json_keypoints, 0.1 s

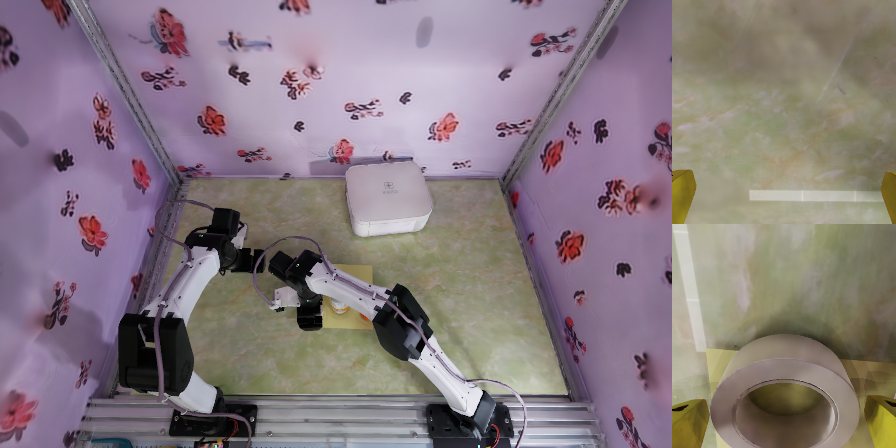R 272 82 22, -1 -1 -100, 100 7 -1, 80. L 368 277 108, 33 0 -94, -1 -100 -1, 92. Camera -83 17 985, 55 0 -83, 0 -100 0
{"right": {"points": [273.4, 83.4, 142.2, 222.3, 78.1, 22.7, 322.0, 85.6, 21.7]}, "left": {"points": [328.3, 277.2, 221.5, 367.1, 221.4, 107.8, 368.2, 333.6, 108.4]}}

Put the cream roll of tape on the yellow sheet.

{"right": {"points": [258.6, 83.8, 198.2, 208.5, 80.0, 78.2, 308.6, 87.5, 78.2]}, "left": {"points": [328.4, 277.2, 221.5, 367.2, 221.0, 107.8, 368.3, 334.0, 108.4]}}
